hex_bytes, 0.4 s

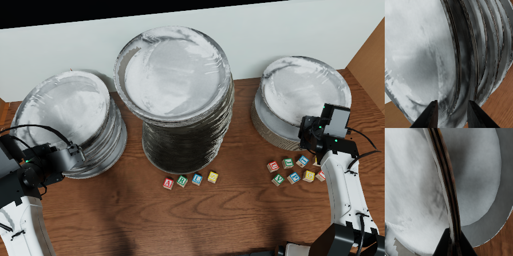R 359 718 374, 11 76 65, -11 66 -75, 4. L -395 625 245, -14 77 63, 27 64 -72, 26. Camera 912, -2 89 46, 100 2 0

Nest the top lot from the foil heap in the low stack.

8128ED91F8057FE7F9FE77FC805803800800800BB0
